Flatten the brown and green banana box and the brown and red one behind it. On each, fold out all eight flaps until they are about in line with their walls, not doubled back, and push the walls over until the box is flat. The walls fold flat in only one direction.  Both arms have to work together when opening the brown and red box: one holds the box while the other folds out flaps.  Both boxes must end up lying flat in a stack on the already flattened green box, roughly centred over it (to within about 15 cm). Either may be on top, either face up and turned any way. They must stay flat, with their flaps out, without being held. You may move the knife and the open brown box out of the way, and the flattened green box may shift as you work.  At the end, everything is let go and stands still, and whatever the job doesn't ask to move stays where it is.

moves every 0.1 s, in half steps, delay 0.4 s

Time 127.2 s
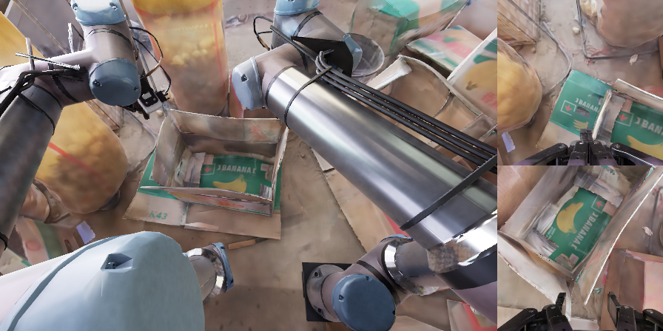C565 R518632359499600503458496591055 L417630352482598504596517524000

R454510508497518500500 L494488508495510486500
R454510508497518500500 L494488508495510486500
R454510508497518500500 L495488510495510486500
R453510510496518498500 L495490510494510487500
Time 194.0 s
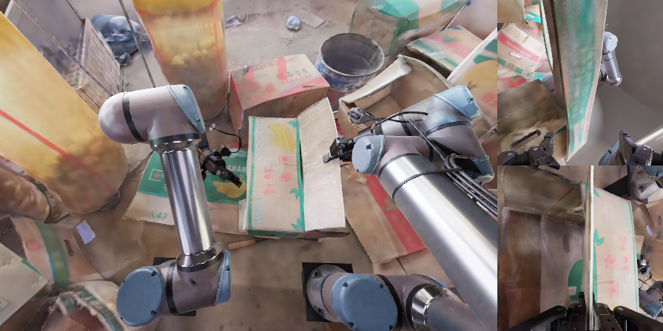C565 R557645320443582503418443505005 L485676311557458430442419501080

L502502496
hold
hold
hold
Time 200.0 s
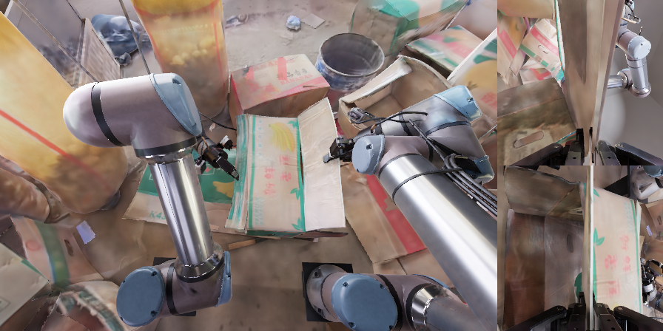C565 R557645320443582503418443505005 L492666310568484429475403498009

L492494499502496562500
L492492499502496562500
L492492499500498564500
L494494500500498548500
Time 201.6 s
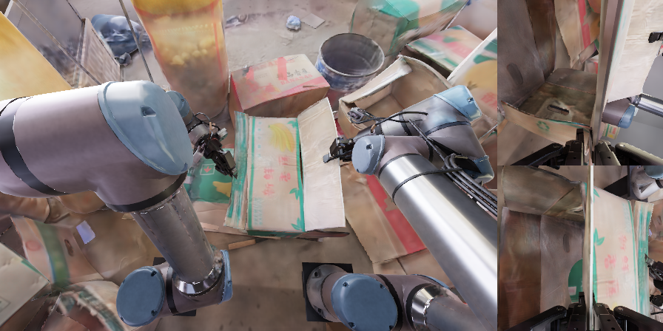C565 R557645320443582503418443505005 L489664311567527431535406497009

L500500500499500498523
L501500502499500498509
hold
hold
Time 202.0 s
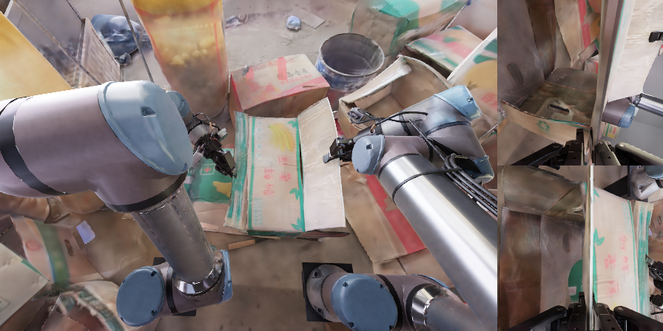C565 R557645320443582503418443505005 L489664310567528431535406497023

hold
hold
hold
hold
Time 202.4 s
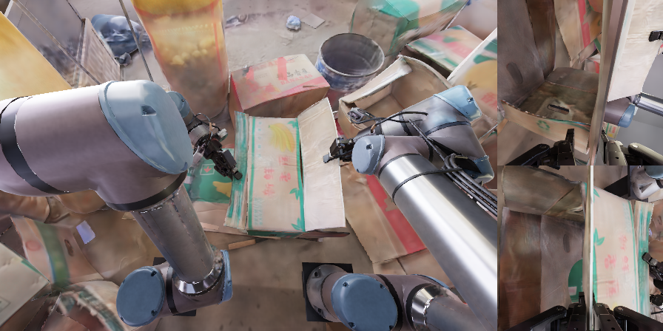C565 R557645320443582503418443505005 L489664310567527430535406497032

hold
L490496504
L478494508
L468490512
L461488516
L458488518
L456488520
L455488521
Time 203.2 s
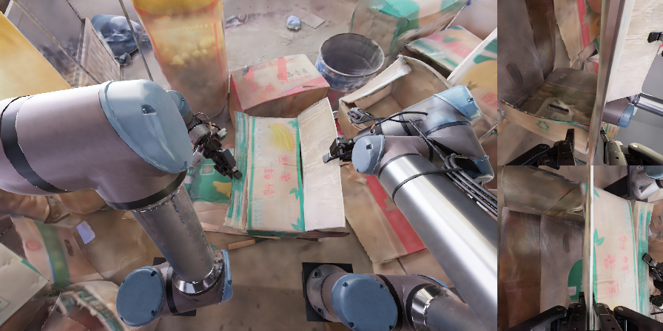C565 R557645320443582503418443505005 L488664311567527431535406497032

L459488517
L458494516505496503500
L457500514510494505500
L455504513514490507500
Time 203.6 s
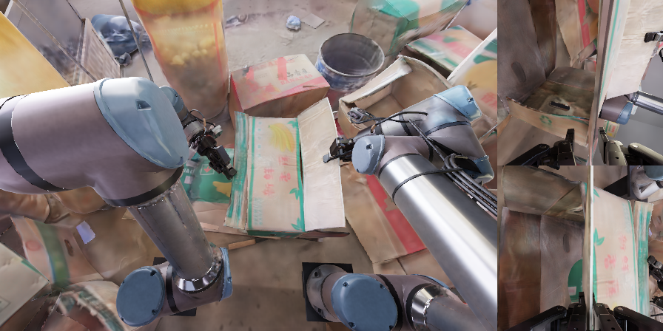C565 R557645320443582503418443505005 L483662313567527431535406497032

L455506513517490507500
L457512508521484511500
L457518506525482513500
L461522505527480513500
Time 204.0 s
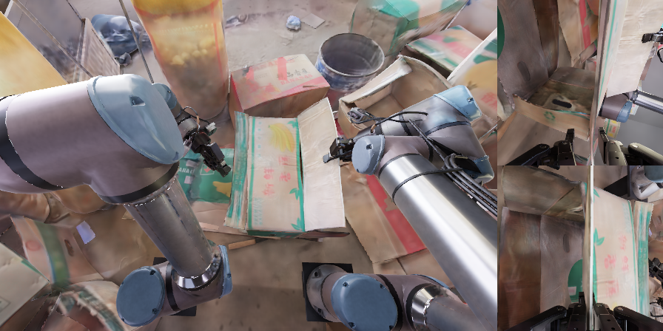C565 R557645320443582503418443505005 L478662316568529432536407495032

L461526505530478516468
L463530503533476516468
L464530502532476515468
L478530508526478512490
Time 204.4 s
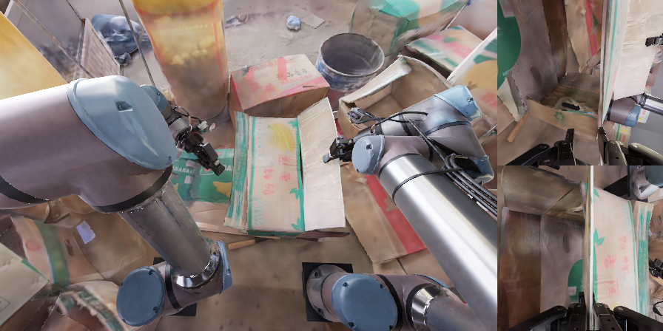C565 R557645320443582503418443505005 L473663317570538439540409490032

L492530518521480506483
L505528524516482500500
L514528531513482497500
L518528532510482496500
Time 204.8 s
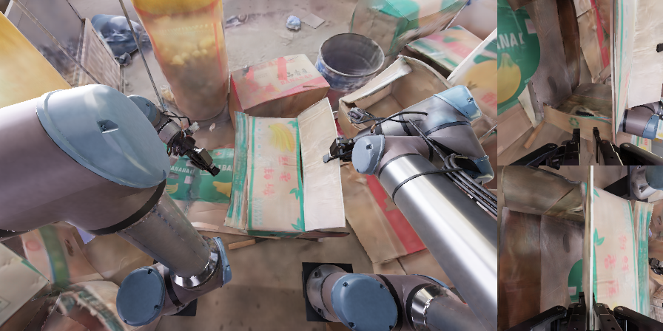C565 R557645320443582503418443505005 L469667317573549452547413482003

L517524528507486496500
L518524527506486495500
L519524528506486495500
L521526530508484493500
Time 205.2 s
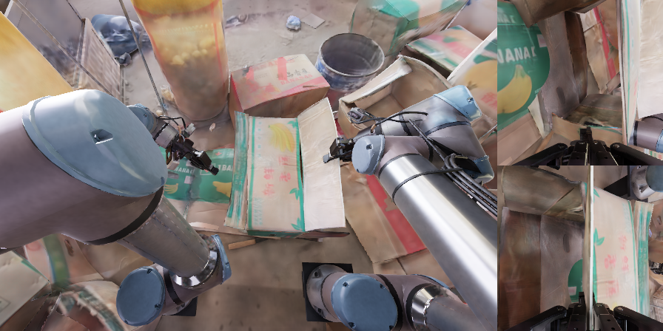C565 R557645320443582503418443505005 L470670320576552461548415480000

L522526531508484493500
L523528533508482493500
L525528534506482492500
L521524530506484492500
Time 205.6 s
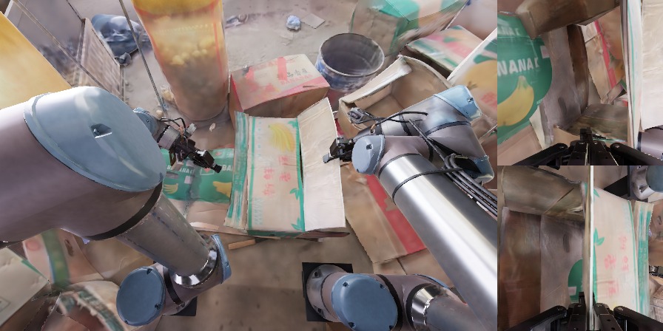C565 R557645320443582503418443505005 L472673324579552467548414480000

L521524530506486492500
L521524530506486492500
L522524531508486493500
L523526533508484493500
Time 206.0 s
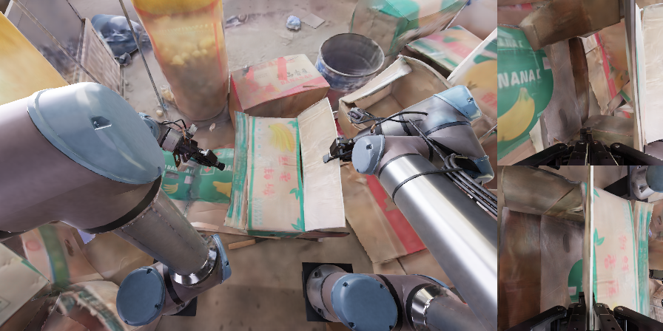C565 R557645320443582503418443505005 L475676328583550474547414481000

L525526534508484493500
L525528534508484493500
L525526531506484492500
L525526531506484492500
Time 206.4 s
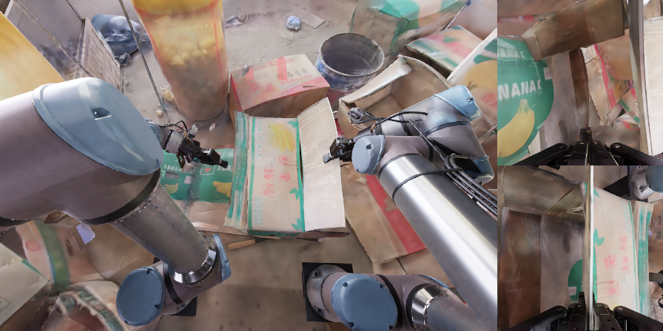C565 R557645320443582503418443505005 L477679332585548481545413481000

L525526531506484492500
L525526531506484492500
L525526531506484492500
L525528531508484493500
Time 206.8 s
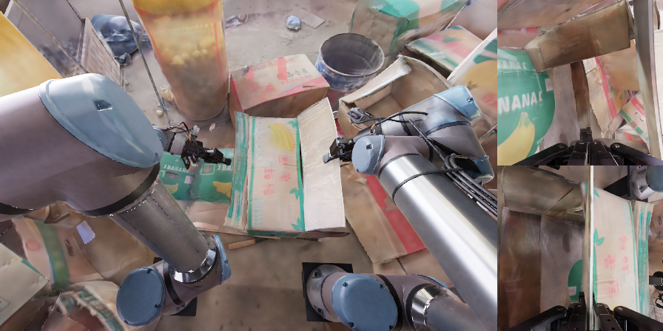C565 R557645320443582503418443505005 L480682336588546488544412481000

L526528533508484493500
L524526530508486493500
L526524530508484493500
L528522529506482492500
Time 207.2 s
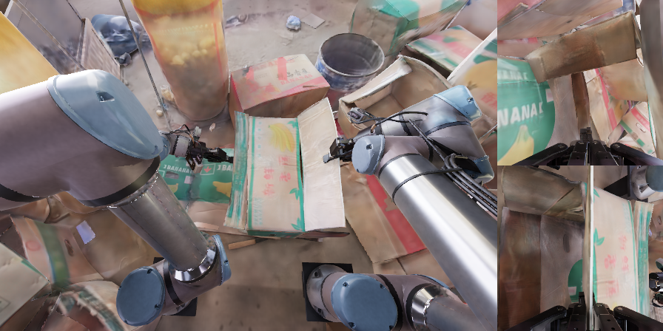C565 R557645320443582503418443505005 L483685340590543495542411482000

L531522526508482491500
L534522526508480491500
L534524526508480491500
L528520520508484493500
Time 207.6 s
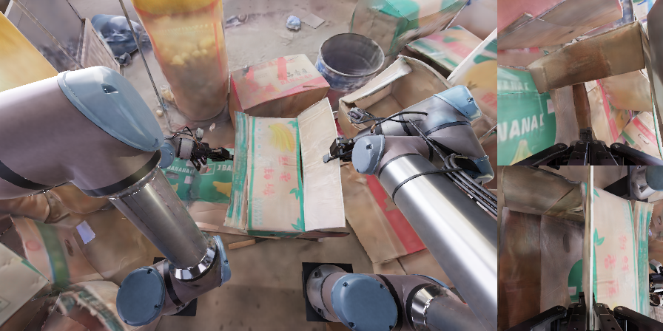C565 R557645320443582503418443505005 L486688344591541503541411481000

L530518519510476494500
L534516518513468497500
L530512513513468497500
L535508509514462498500
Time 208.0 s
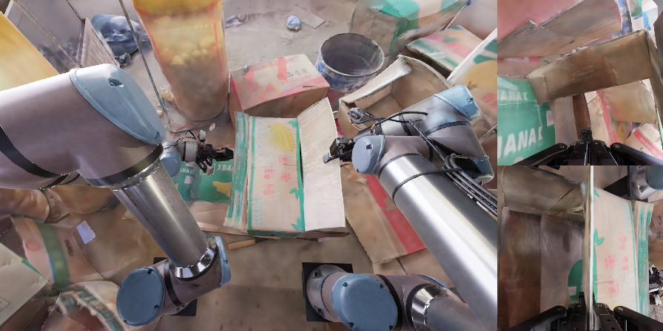C565 R557645320443582503418443505005 L490691347592537512539410482000

L532506506511464498500
L530502501511468498500
L528500499511470498500
L531498496511468498500
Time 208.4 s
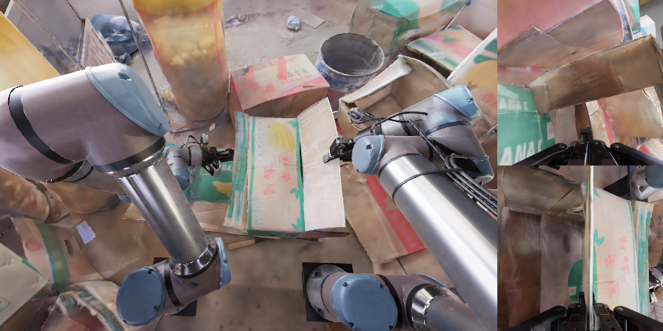C565 R557645320443582503418443505005 L493693350590536524540410482000

L532498494511468498500
L532498494511468498500
L529500493511470498500
L527500495511470498500
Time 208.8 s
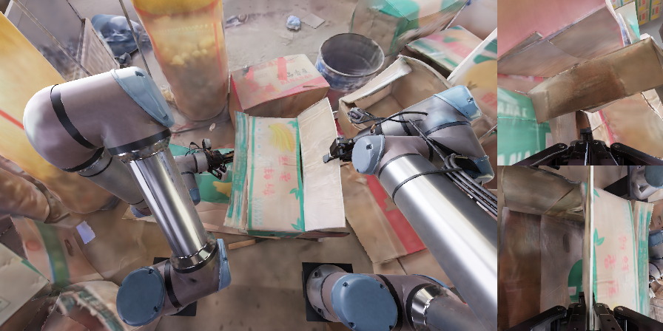C565 R557645320443582503418443505005 L496694351586534537542411483000

L524500495510474496500
L523500496509476498500
L519500497509478498500
L517500498507480499500
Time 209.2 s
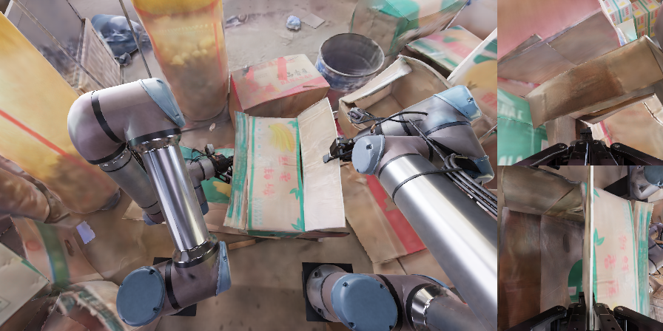C565 R557645320443582503418443505005 L500694351581532549544412484000

L514500498507482499500
L511500498504484499500
L511500498504486499500
L510500499504488499500
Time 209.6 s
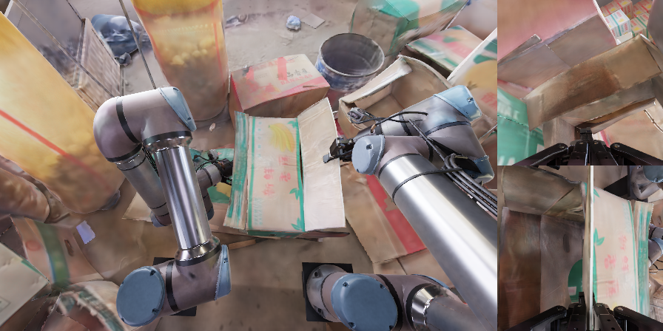C565 R557645320443582503418443505005 L503694350576529558545412485000

L510500499504488499500
L510500499504488499500
L507500499504490499500
L507500499503490500500
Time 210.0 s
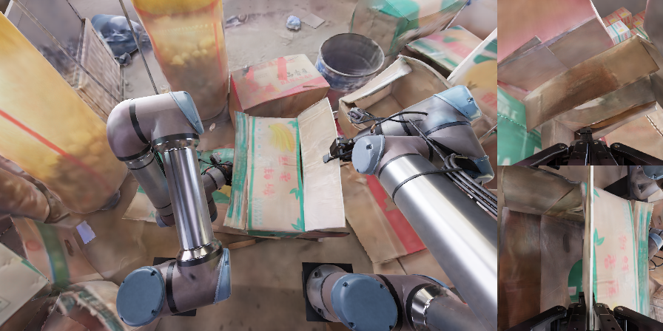C565 R557645320443582503418443505005 L504694350572527564545412486000

L507500499503490500500
L507500499503490500500
L507500499503490500500
L507500499503492500500
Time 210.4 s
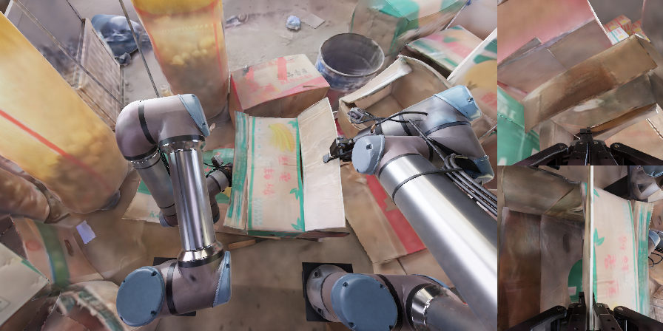C565 R557645320443582503418443505005 L505694350569526567546412487000

L507500499503492500500
L507500499504492499500
L507500499504490499500
L506500500503492500500
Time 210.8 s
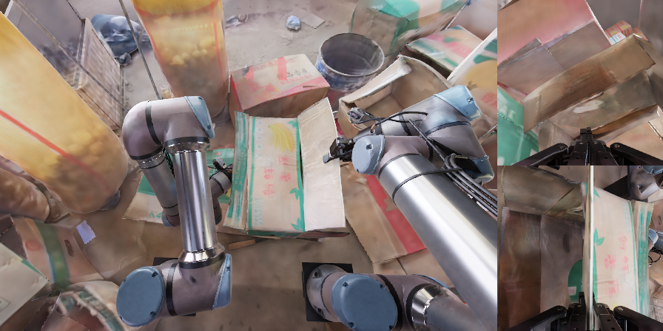C565 R557645320443582503418443505005 L506694350567525570546412488000

L503500500502494499500
hold
hold
hold
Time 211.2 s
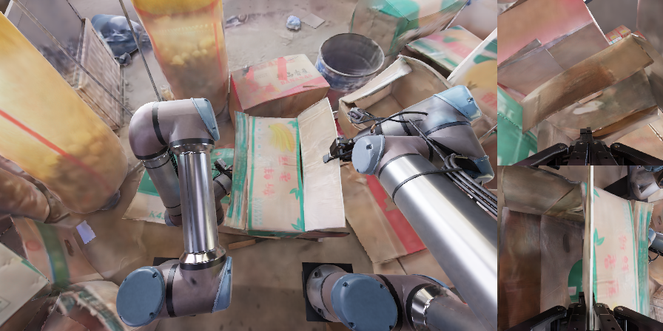C565 R557645320443582503418443505005 L507694350564524573547412488000

hold
hold
hold
L504508507504502502500
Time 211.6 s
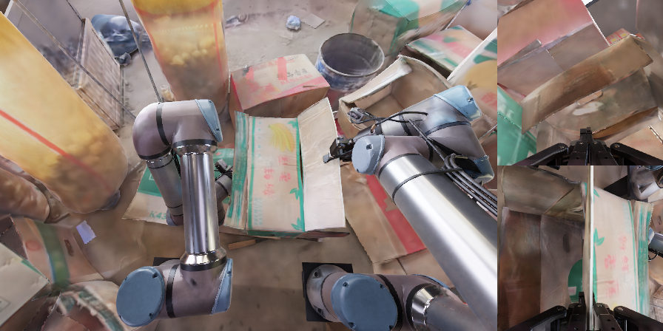C565 R557645320443582503418443505005 L507694350563524574546412488000

L508518515507504502500
L508518515507504502500
L513514521505504503500
L518508527
L525504531
L527500537
